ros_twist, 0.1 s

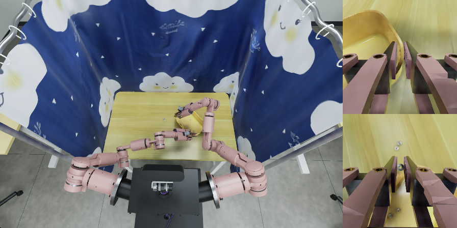R 505 -46 127, 16 53 -83, 96 -30 0, 10. L 373 -184 64, 24 -75 -61, -97 -20 -15, 9. Camera -130 -48 1298, 48 3 -88, 3 -100 -2

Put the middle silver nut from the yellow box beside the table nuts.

right_twist: {linear: {x: 0.006, y: -0.001, z: 0.002}, angular: {x: 0.02, y: -0.05, z: 0.02}}
right_gripper: {position: 0.000}
left_twist: {linear: {x: 0.000, y: 0.000, z: 0.000}, angular: {x: 0.00, y: 0.00, z: 0.00}}
left_gripper: {position: 0.000}
